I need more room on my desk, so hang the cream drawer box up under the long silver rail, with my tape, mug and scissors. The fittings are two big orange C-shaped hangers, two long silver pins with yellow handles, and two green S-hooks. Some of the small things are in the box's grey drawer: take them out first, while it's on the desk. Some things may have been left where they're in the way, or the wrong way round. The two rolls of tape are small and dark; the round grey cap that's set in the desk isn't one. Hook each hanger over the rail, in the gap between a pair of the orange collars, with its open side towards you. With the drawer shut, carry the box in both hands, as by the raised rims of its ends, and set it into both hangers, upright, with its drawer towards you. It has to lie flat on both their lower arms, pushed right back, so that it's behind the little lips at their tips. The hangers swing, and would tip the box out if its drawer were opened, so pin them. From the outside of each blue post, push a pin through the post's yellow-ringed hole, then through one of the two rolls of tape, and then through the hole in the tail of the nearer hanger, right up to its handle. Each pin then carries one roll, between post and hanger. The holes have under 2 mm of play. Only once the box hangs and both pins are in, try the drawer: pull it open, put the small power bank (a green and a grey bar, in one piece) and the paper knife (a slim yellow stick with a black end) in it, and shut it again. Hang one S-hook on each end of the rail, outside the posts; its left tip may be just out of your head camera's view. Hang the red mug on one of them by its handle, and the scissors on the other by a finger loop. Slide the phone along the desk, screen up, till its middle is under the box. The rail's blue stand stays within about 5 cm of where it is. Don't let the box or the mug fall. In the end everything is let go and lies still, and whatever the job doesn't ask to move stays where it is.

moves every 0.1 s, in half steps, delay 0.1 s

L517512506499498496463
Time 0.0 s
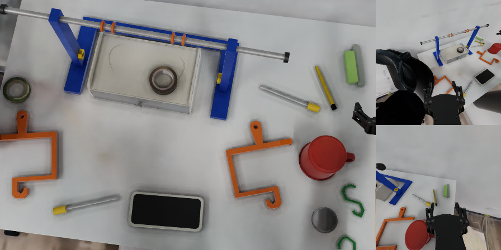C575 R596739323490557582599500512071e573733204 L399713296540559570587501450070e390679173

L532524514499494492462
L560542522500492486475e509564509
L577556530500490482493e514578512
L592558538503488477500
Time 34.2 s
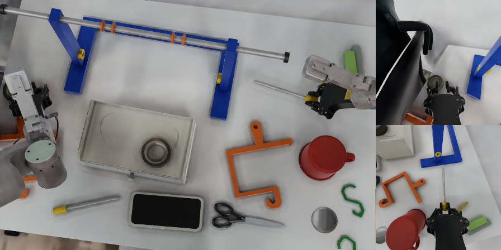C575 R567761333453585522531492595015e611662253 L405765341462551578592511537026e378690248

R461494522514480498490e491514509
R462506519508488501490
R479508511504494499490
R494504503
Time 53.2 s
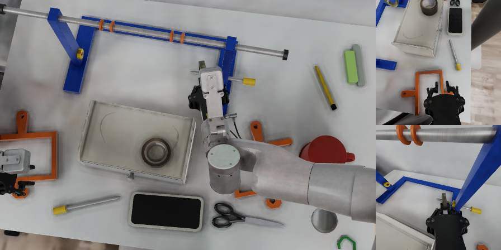C575 R509757343488549586599498514012e586693266 L413763289550587504506502400028e372649232

R502510498
R500508498
R500504500
hold
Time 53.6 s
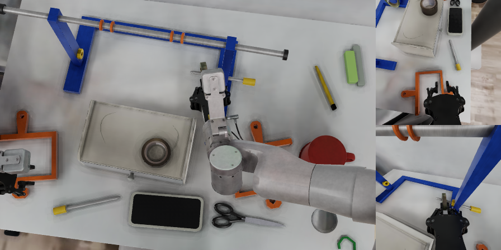C575 R509758343488549586599498514012e587694266 L413763289550587504506502400028e372650232

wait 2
L506512499498500500500
L512526498496500501500
L516530500
L514528500
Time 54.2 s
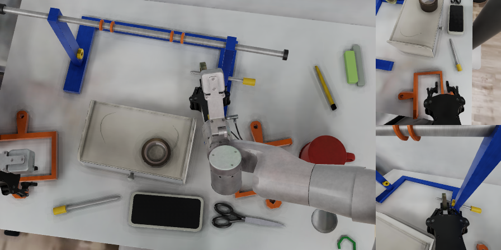C575 R509758343488549586599498514012e586694266 L414767289549587503506500400028e372653233

L510520501
L508514501
L505510503
L505510503
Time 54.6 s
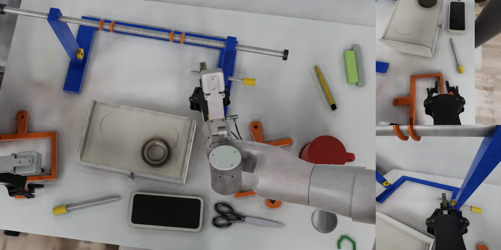C575 R509758343488549586599498514012e586694266 L416771289549587502506500400028e371657234

L502508502500500498484
L502506502500500498484
L502502500500500500478
L502500500500500500486
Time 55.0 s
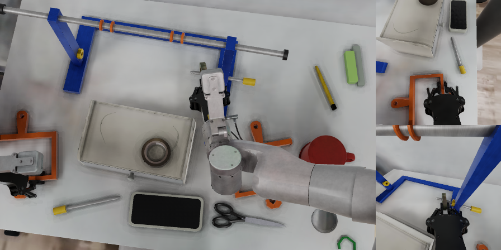C575 R509758343488549586599498514012e586694266 L416773289550587503506500400012e371659234

L502498500500500500492
L500498500500500500492
L500498500500500500492
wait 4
R500500500500500500514 L524492497
R500500500500500500514 L546484494
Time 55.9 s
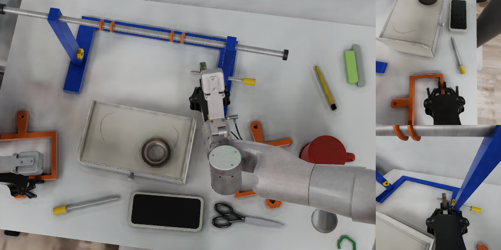C575 R509758343488549586599498514013e586694266 L416773289549587503506499400009e371658234

R503494492500500500511 L554466495
R504490483 L548452499
R503488481 L534448495502500498492
R504488483 L523450489501496496492
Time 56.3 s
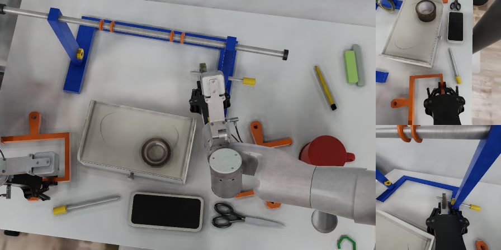C575 R509757341488549586599499514024e587693265 L426766287550587502507499400009e372653233

R506482471 L508464469501490494492
R508474458 L501474449499486492492
R504460459500498500512 L497482446495486493492
R502446467502498500512e526494486 L498482456497488492492
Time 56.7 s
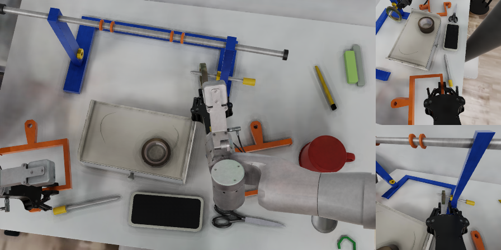C575 R510753334488549586599499514026e590692264 L428759280554584506515498401009e374642230

R502462484502500500508e516502488 L505474481497490490492
R501490494 L512464502496490488492
R504502497 L528442526495486478492
L537426537490482471492
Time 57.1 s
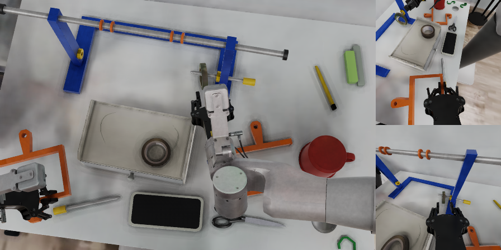C575 R510747332488549587599499515036e593692263 L430752277561579508523492403009e376637227

L546412556489474463492
L555404565488470457492e489520481
L562408568487468453492e486532486
L566412570487466451492
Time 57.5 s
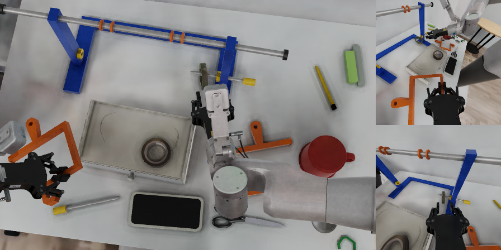C575 R510747332488549587599498515036e593692263 L441734288579559516538473412009e376638225

L566422566485468452492
L565428564485470450492
R490466483500496502500 L567436563485468450492
R477434467502494502500 L567444561485468450492
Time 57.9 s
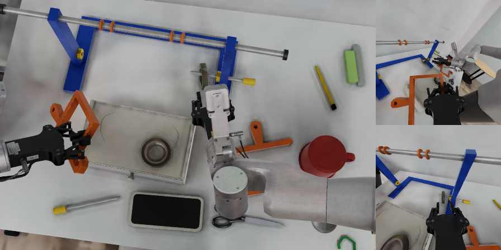C575 R510746331488549586599498515036e593692262 L454718303590530533544447428009e373646226

R459424465505490503500e502498500 L571452559485468450492
R449436465505486503500e494508501 L571456561483468450492
R437458470507484505500 L571464559483470448492
R426470476509480505500 L571470559485468448492
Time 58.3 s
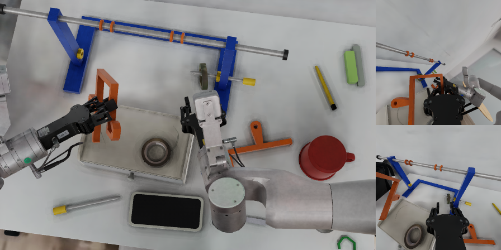C575 R502733324481546587598499522036e593691263 L467709317584504554537424447009e371661232

R423488486509480505500 L566484553486472454492
R427496496509482505500e469526506 L563492546486476456492
R447510509506488501500e474532500 L545502536489480467492
R461520513504492501500 L536508525492486475492
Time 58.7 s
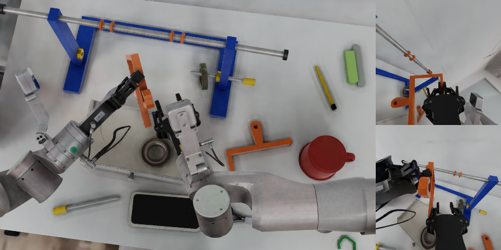C575 R488730322468539586594500535036e588693265 L479706328569485571520410462009e373682241

R479514509 L516506514496492486492e519552505
R492508501 L506502503e507524495
hold
hold
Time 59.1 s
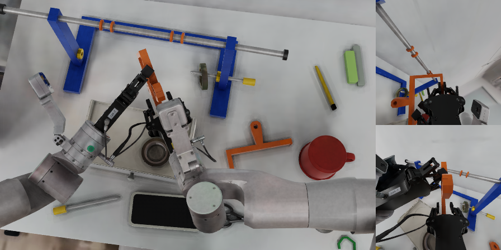C575 R484732324466538586593500537036e585696265 L482707331564482575514407465009e376692243

hold
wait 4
R494504515
R490510528498502500500
R489510534
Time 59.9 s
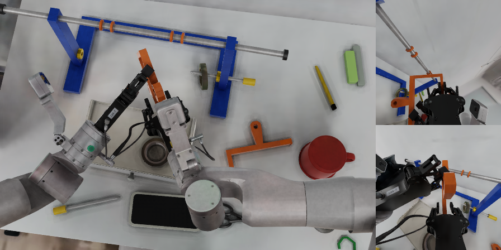C575 R483733325466538586593500537036e584696265 L482707331564482575514407465009e376692243

R486508532
R491506523
R496504517e493514495
R496502513e495516493
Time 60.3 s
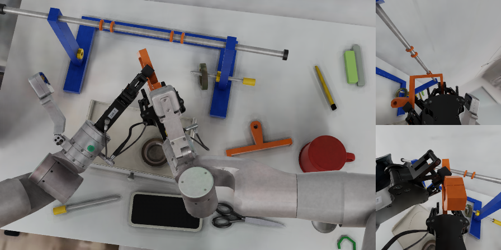C575 R481735331466539586593500537036e581697266 L482707331564481575514407465009e376692243

R497506510
R499502504500500500465
R500500502500500500465
R500500500500500500478
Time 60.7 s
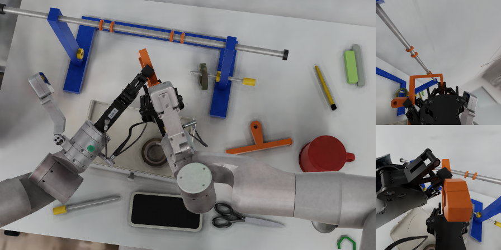C575 R481736332466539586593501536018e581698266 L482707331564481575514407465009e376692243

R500500502500500498487
R500500502500500498487
R500500500500500500487
R502498500
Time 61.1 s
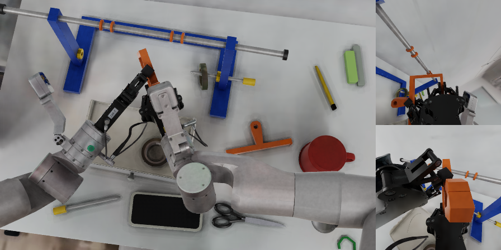C575 R480736332466539586593500537014e581699266 L482707331564482575514407465009e376692243

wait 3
L502500500500500500514
L500500500500500500509
L500500500500500500506
hold
hold
